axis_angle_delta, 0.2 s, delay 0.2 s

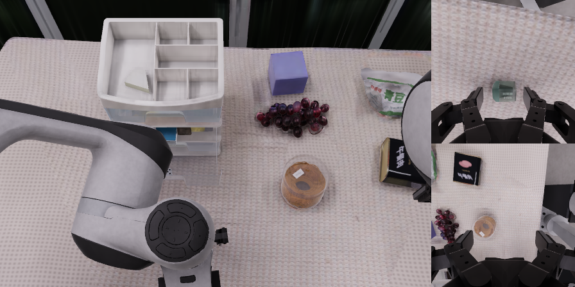R 331 -248 306, 0 2 -100, -100 1 0, 85. L 287 64 31, 20 2 -98, -14 99 -1, 56. Camera 93 11 818, 45 1 -89, 2 -100 0

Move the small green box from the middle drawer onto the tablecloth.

left position: -0.8 0.2 6.4; rotation: 0.89 -0.44 0.13 0.3; gripper: 5.5
